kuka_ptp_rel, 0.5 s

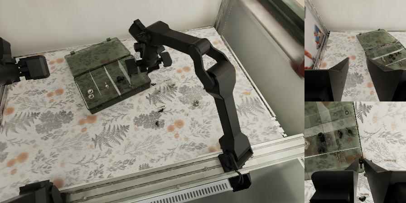R joints 26 126 107 -59 0 21, 428 -93 81, 20 10 -97, 11 -99 -8, 8. L joints -1 71 74 -46 0 0, 352 300 282, 74 -1 -67, -2 -100 -1, 35. Camera -119 7 716, 52 -12 -84, -23 -97 0

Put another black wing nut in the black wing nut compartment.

R: PTP_REL {A1 2.64, A2 11.53, A3 16.56, A4 2.18, A5 -0.04, A6 -8.62}
R: GRIP(0.0)
L: GRIP(35.1)
